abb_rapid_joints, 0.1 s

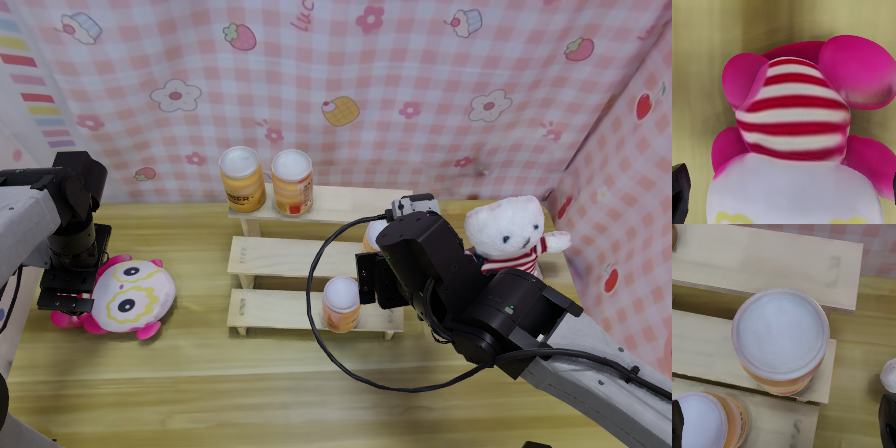R joints 44 71 64 -43 24 26, 284 -117 225, 70 12 -71, 17 -99 0, 94. L joints 4 99 76 -67 -19 -89, 305 374 105, -3 32 -95, 100 5 -2, 98. Camera 1 -1 758, 54 -5 -84, -3 -100 4
T_ROB_R: MoveAbsJ [44.1,71.0,64.2,-43.4,23.6,26.0], vmax, fine, tool0;
T_ROB_R: g_MoveTo 93.7;
T_ROB_L: MoveAbsJ [3.9,99.2,75.8,-67.1,-18.7,-89.1], vmax, fine, tool0;
T_ROB_L: g_MoveTo 98.1;

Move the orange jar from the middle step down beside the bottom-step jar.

T_ROB_R: MoveAbsJ [44.3,72.3,64.1,-43.2,23.4,25.7], vmax, fine, tool0;
T_ROB_R: g_MoveTo 93.8;
T_ROB_L: g_MoveTo 98.2;
